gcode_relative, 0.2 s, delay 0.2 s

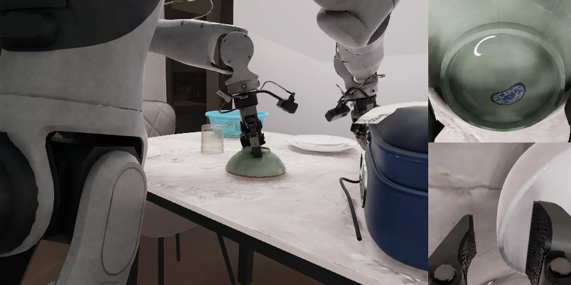R 526 -488 47, 18 -21 -96, 61 -74 27, 33. L 299 -210 55, 7 -20 -98, -94 -35 1, 82. Camera -469 -392 222, 92 35 -18, 36 -93 0

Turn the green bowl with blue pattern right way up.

T1 G91 G1 X0.0 Y0.0 Z0.0 A0.0 B0.0 C0.0 S33.9
T2 G91 G1 X0.1 Y-0.4 Z1.2 A0.0 B0.0 C0.0 S45.0
